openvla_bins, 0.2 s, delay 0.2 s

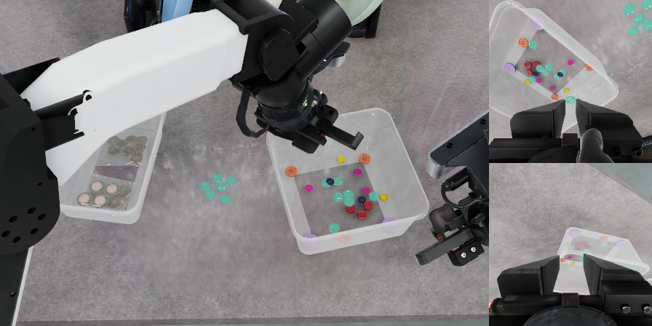R 228 68 666, -19 14 97, -88 42 -23, 29. L 79 -29 743, 30 37 88, -77 -45 45, 13. Camera 717, -3 -54 -84

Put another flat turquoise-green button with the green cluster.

128 128 128 128 128 128 81 106 127 134 128 128 128 13
